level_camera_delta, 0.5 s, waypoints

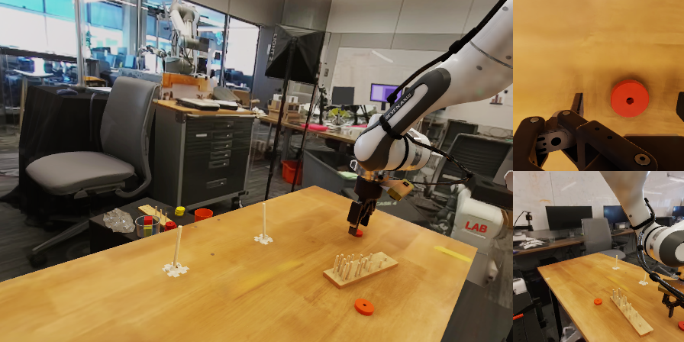R 356 386 769, 1 100 0, -66 0 -75, 88. Camera 401, 4 30 95, 99 -13 0

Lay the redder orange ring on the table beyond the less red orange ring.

R500501501500500501500
